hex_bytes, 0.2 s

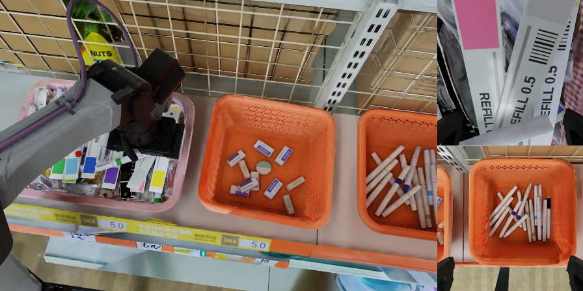R 365 505 172, 5 89 46, 99 1 -12, 90. L -130 700 277, 1 100 4, 99 -1 -15, 79. Camera 803, 0 93 37, 100 0 0

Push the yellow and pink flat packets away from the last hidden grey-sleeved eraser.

8008008008008008000007FE7FE8197FA7F58002BA
